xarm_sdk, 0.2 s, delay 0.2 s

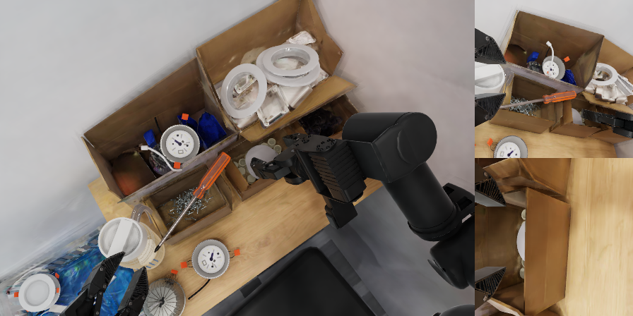R 384 -178 101, 52 -1 -85, 2 100 0, 77. L 340 157 243, 54 -59 -60, -83 -23 -51, 39. Camera 236 30 816, 24 -20 -95, -60 -80 1
right.set_servo_cartesian([384.5, -178.2, 101.5, -179.9, 31.5, 178.9])
right.set_gripper_position(607)
left.set_servo_cartesian([339.6, 157.2, 242.7, -139.8, -37.6, -101.8])
left.set_gripper_position(308)

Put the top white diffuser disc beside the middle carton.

right.set_servo_cartesian([415.6, -173.2, 49.6, -180.4, 31.4, 178.2])
right.set_gripper_position(602)
left.set_servo_cartesian([339.7, 157.2, 242.9, -139.8, -37.6, -101.8])
left.set_gripper_position(315)
